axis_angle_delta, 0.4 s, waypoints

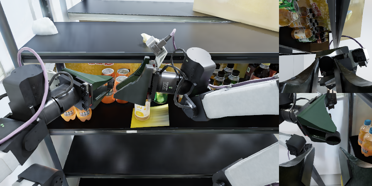R 192 49 559, 2 99 13, 98 1 -18, 47. L 208 87 569, 85 -52 -3, -5 -13 99, 28. Camera -243 1 862, 81 -1 -59, -1 -100 0

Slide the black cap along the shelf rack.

right position: 1.4 1.6 1.1; rotation: 0.02 -0.24 -0.97 2.7
left position: 0.0 0.0 -0.3; rotation: 0.56 0.75 0.36 0.4; gripper: 0.0
